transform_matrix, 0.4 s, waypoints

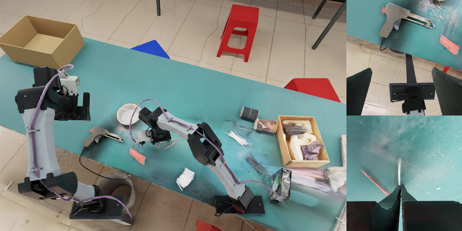R 312 9 12, 0 -1 -100, 97 25 0, 1. L 274 351 305, 46 -1 -89, -2 -100 0, 87. Camera -135 -22 978, 53 0 -85, 0 -100 0
right matrix: -0.251 0.968 0.003 0.312 0.968 0.251 -0.013 0.009 -0.013 0.000 -1.000 0.012; gripper: 0.001
left matrix: 0.887 -0.021 0.461 0.274 -0.017 -1.000 -0.014 0.351 0.461 0.005 -0.887 0.305; gripper: 0.087

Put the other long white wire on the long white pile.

right matrix: -0.251 0.967 0.037 0.315 0.968 0.250 0.040 0.010 0.029 0.046 -0.999 0.041; gripper: 0.000
left matrix: 0.887 -0.022 0.461 0.274 -0.017 -1.000 -0.014 0.351 0.461 0.004 -0.887 0.305
